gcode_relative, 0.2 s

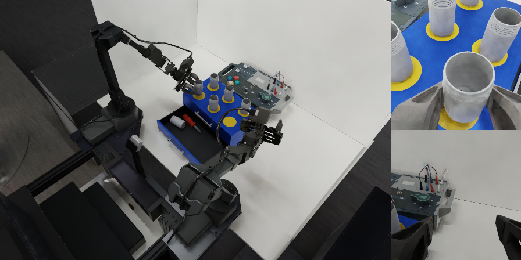R 308 -247 289, 96 19 -21, 21 -97 10, 66. L 311 129 179, 35 -78 -51, -91 -42 2, 39. Camera -356 -521 1102, 43 43 -80, 71 -71 0

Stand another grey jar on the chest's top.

T1 G91 G1 X0.0 Y0.0 Z0.0 A0.0 B0.0 C0.0 S66.9
T2 G91 G1 X-0.2 Y-0.4 Z-2.2 A0.3 B-0.3 C0.1 S0.0
